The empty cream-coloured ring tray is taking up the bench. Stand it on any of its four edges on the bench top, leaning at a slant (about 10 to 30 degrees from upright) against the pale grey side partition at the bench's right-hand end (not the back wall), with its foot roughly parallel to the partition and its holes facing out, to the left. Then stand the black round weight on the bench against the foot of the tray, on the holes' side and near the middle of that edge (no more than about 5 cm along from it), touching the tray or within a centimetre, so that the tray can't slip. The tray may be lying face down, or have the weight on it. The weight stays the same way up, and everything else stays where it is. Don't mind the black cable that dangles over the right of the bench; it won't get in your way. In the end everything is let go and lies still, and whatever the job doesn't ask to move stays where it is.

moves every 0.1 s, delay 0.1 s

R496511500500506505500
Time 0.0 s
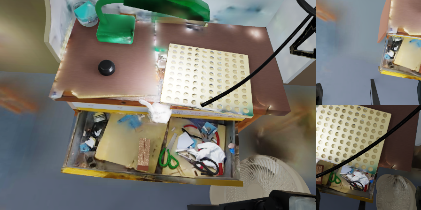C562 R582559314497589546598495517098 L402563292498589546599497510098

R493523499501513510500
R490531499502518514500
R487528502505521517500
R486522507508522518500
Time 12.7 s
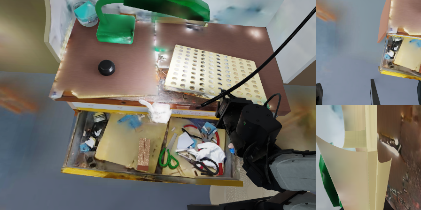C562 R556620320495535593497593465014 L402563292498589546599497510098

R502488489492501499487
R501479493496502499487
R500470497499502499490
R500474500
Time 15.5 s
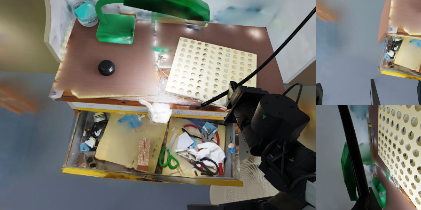C562 R556604319496531595494595468000 L402563292498589546599497510098

R499514500493499500540
R500529500486498500540
R500528500487498500540
R499533500484498501540
R496535500482497502540
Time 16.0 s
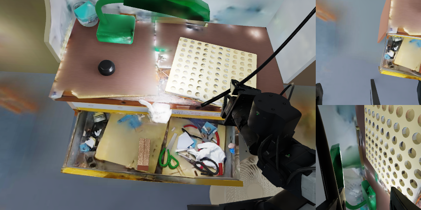C562 R557611318496541591496591459056 L402563292498589546599497510098

R497529501485497502531
R497532500483497502516
R497535499482497502506
R496528500485498502500
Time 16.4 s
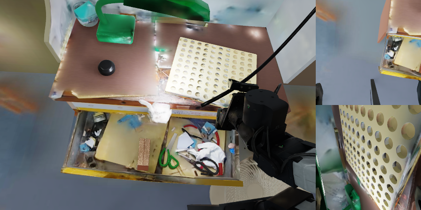C562 R557620318495555583497583445097 L402563292498589546599497510098

R497531501485498502500
R497532503486498502500
R498525504489498502500
R497522507492498503500
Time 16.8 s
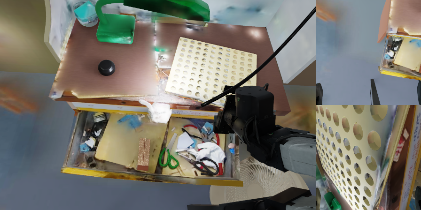C562 R557631317495568573499573431097 L402563292498589546599497510098

R496516512496498503500
R496514514497499502500
R495512512
R495509511
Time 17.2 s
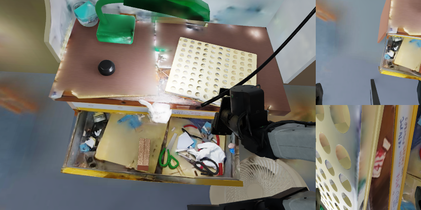C562 R557638319494574567498567426097 L402563292498589546599497510098

R497509511
R498506509
R497504508
R497503506
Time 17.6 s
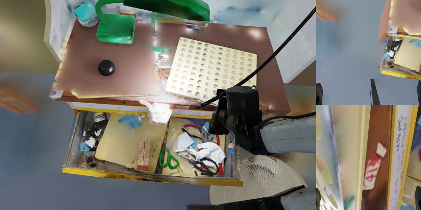C562 R557642320493574567498567426097 L402563292498589546599497510098

R497506503
R497508501
R498509499
R499509497
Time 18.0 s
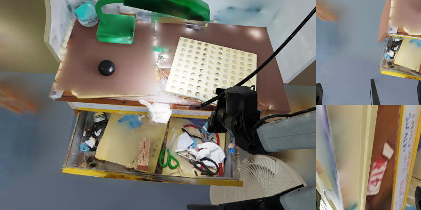C562 R556643322493572569497569428097 L402563292498589546599497510098

R501508495
R501508494497499500500
R501508493497499500500
R501508493497499500500
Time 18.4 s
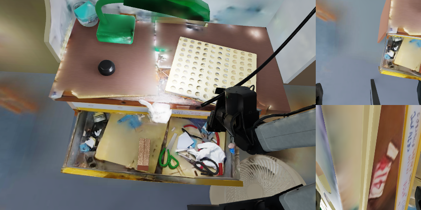C562 R556643323492571570497570429097 L402563292498589546599497510098

R500508493496499499500
R500508493496499499500
R501508494496499499500
R502508494496499499500
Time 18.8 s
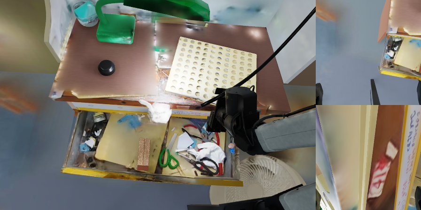C562 R556643323492570571497571429097 L402563292498589546599497510098

R501507494496499499500
R500507494496499499500
R501507494496500499500
R501507494497500499500
R501507494497500499500
R502507494497500499500
R502506495497500499500
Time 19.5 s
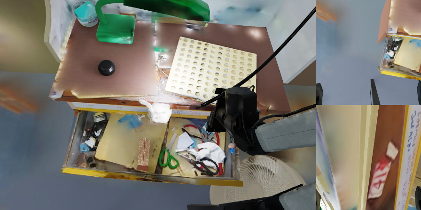C562 R556643323492570571497571429097 L402563292498589546599497510098

R502505495
R501506495497500499500
R501506495
R502505495
R502505495
R502505495
R502505495
R502505495
R502505495
R499506486498501499500
R497506477499501499500
R494507468500501500500
R493505465501502501500
R493505465501503501500
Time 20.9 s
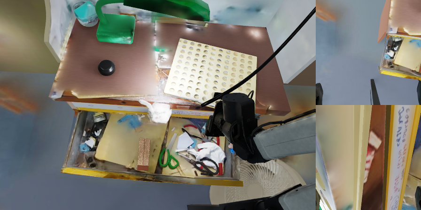C562 R555643318493569572499572431098 L402563292498589546599497510098

R494504467501504501500
R497504476500504501500
R500502485501504501500
R503501493501504501500
